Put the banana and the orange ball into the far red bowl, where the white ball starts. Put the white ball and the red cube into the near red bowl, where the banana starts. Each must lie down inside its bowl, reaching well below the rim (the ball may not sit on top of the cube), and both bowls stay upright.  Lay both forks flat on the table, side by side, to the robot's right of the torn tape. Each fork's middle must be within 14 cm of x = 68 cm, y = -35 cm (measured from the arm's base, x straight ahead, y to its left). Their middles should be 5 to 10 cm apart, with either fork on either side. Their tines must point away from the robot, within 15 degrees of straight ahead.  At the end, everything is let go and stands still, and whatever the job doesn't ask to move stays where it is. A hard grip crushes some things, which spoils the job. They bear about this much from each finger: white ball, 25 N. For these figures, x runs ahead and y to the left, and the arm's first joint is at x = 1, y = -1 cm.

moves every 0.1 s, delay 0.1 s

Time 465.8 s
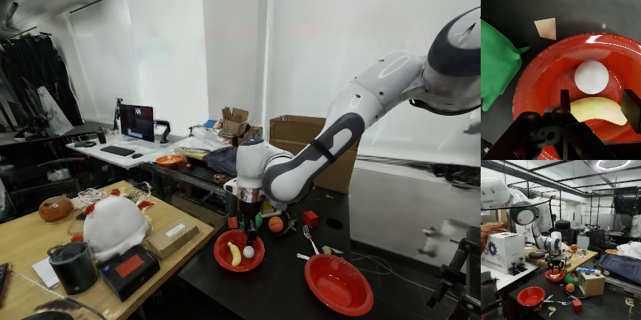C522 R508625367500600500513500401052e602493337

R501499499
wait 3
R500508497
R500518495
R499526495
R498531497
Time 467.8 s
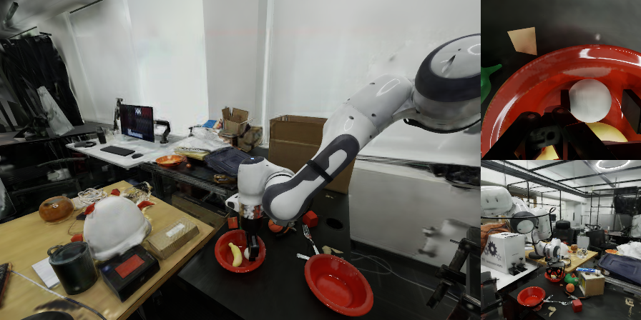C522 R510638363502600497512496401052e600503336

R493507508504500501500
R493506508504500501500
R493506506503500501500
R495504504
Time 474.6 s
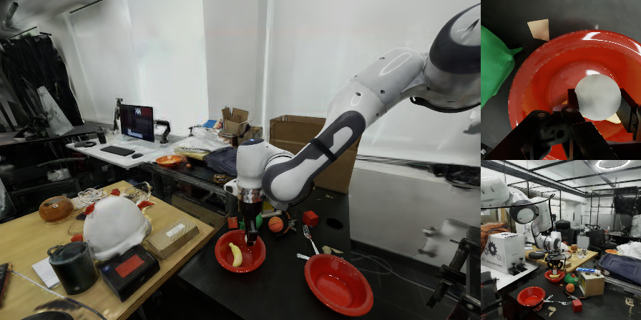C522 R508624365501600499511499401039e602491336

R533478483501519500500
R544480479501521500500
R552483478501522500500
R556486477502523500500
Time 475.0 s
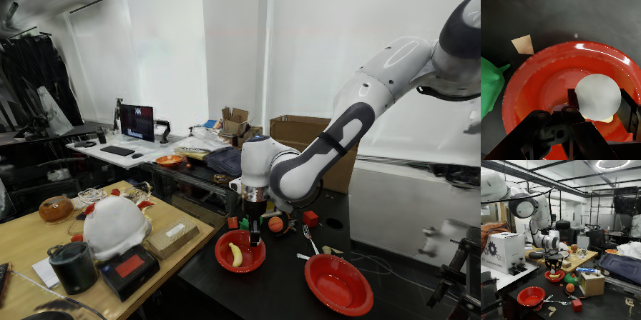C522 R512621361500600498497498400039e604485336

R558488476502523500500
R558489475502523500500
R557489475502523500500
R556488476502524500500
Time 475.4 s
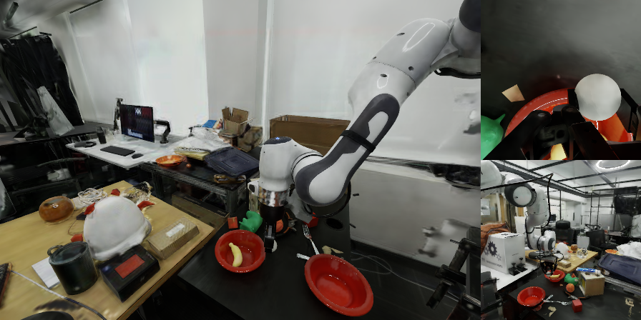C522 R527621354500600498474498404039e608475335

R556488476502524500500
R555487476502523500500
R554487476503523500500
R553487476503523500500
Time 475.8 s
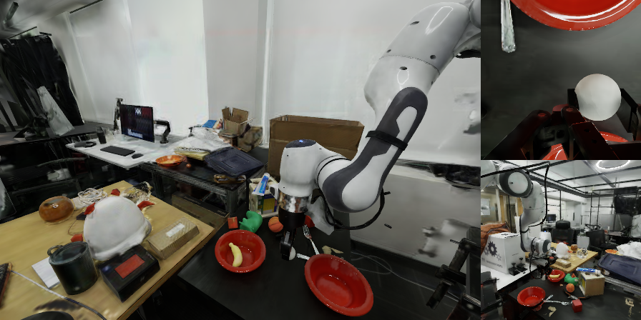C522 R538621348500600497456497410039e610468333

R552487475503523500500
R551487475503522500500
R551488475503522500500
R551490475503522500500
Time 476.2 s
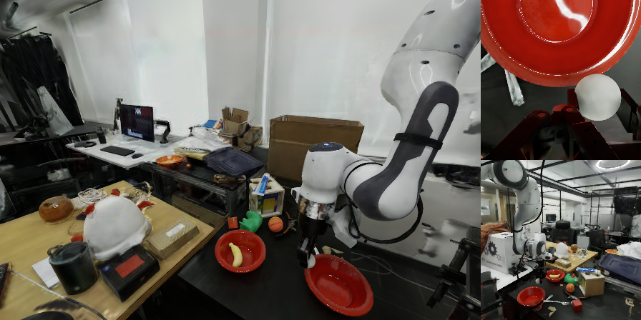C522 R553621341501600498436499423039e610461329

R550493474502523501500
R547498474502523501500
R545503475502523501500
R538513477501522501500
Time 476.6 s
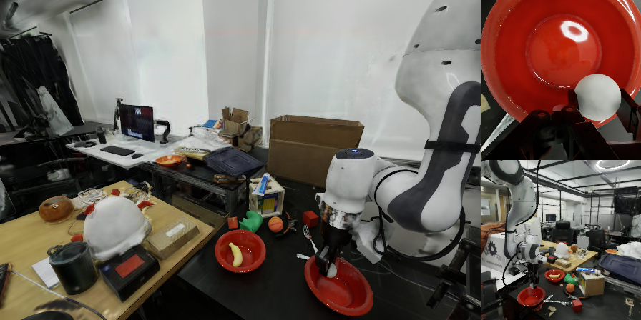C522 R566623336501600499421500439039e606459323

R530518480501520501500
R520517484500515502500
R513520489500511502500
R508520492499508502500
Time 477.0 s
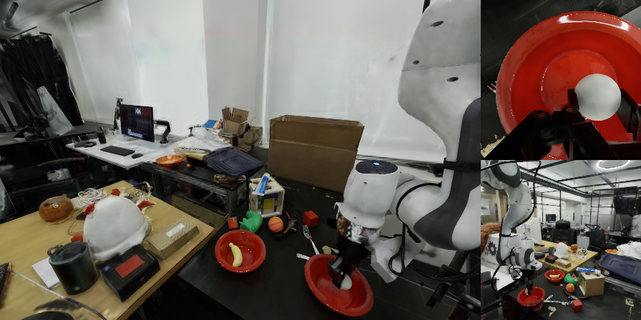C522 R572629332502600500414501450039e599462318

R506519495499506502500
R503516497500505502500
R502514498500505502500
R502512498500504502500
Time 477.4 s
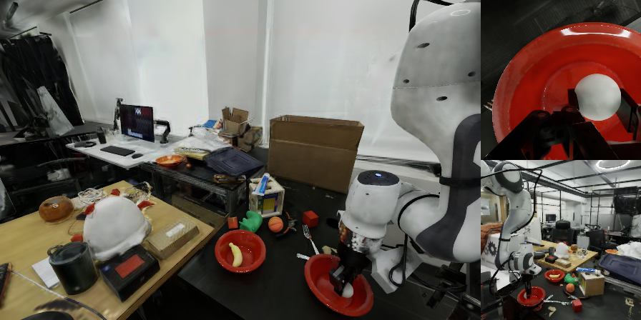C522 R573634331501600500413501451039e595467318

R501510497500504502500
R502509498500504502500
R502508498500504501500
R502508497499504501500
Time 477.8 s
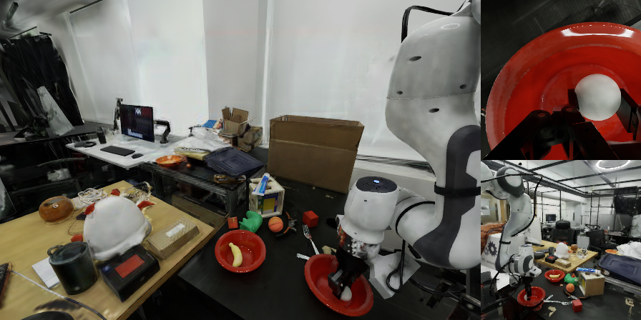C522 R573638331502600500413501451039e592471318

R502506497499504502500
R503503497499504502500
R503501496499504502500
R503499497499504502500
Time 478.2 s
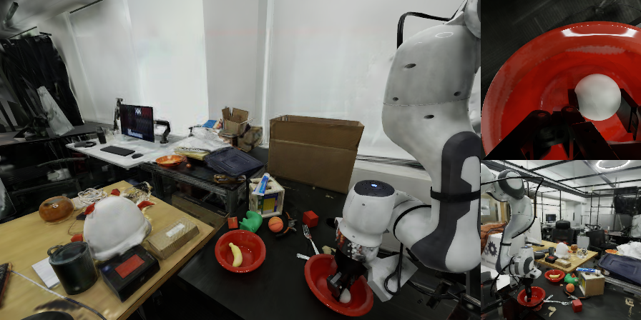C522 R573640331502600500413502451039e591472318

R502498497499504502500
R502497497500505502500
R503498497500504501500
R505498497
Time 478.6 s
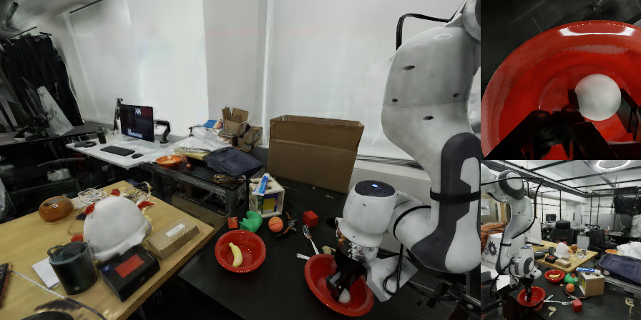C522 R573640331500600500411500454039e591473318

R504498496
R502498497500500500508
R501498498500500500508
R500498500500500500506
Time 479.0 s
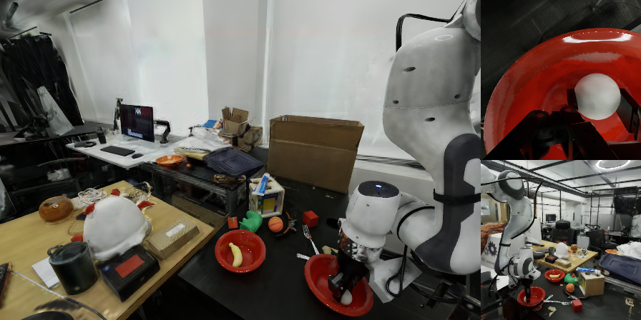C522 R574640330500600500411500455047e591473317

hold
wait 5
R500489500
R500479500
R501466501
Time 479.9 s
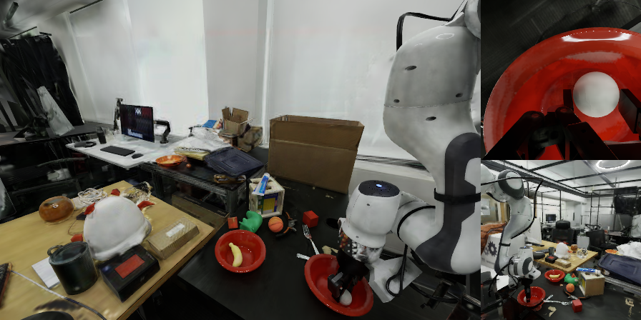C522 R573638331499600500411500455047e592470317

R503457503
R505455511499501499500
R507456519
R508465530499502498525
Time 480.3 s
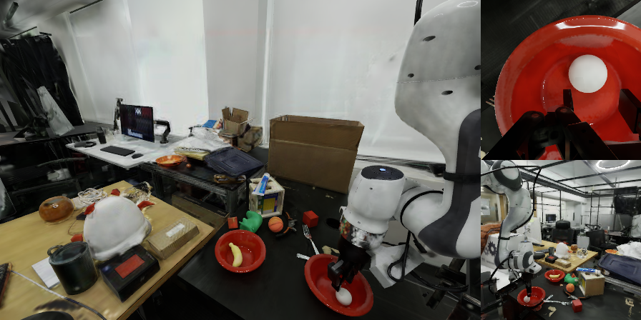C522 R572629333499600500410499457047e598463318

R509474537499501498525
R508485540499501499522
R506493542499501499513
R503500543499501499505
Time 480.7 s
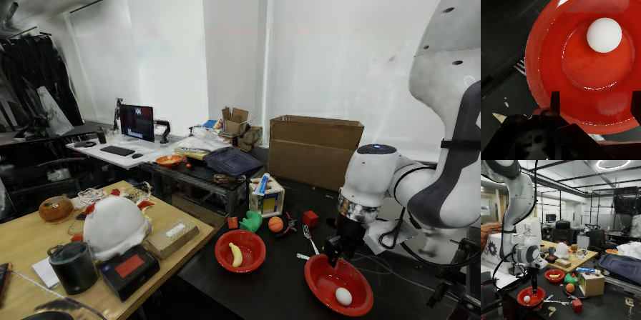C522 R575620346499600501408499462072e612455325

R501503544499501499500
R498506544498502499500
R497509544
R497511543498502499500
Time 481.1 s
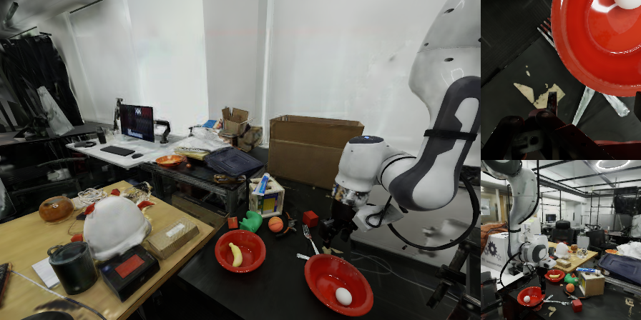C522 R577619360500600502406501465072e620456331

R496513544497502500500
R496513543497502500500
R495513544497502500500
R495513544497502500500
